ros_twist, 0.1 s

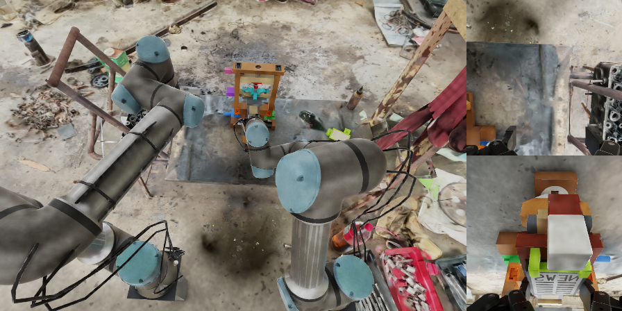R 617 -20 135, 76 0 -65, 0 100 -1, 60. L 488 270 303, 20 0 -98, -3 100 -1, 82. Camera -135 47 1015, 54 1 -84, 6 -100 2

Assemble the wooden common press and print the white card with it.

right_twist: {linear: {x: -0.004, y: -0.003, z: -0.024}, angular: {x: -0.02, y: 0.03, z: 0.01}}
right_gripper: {position: 0.019}
left_twist: {linear: {x: 0.000, y: 0.000, z: 0.000}, angular: {x: 0.00, y: 0.00, z: 0.00}}
left_gripper: {position: 0.082}
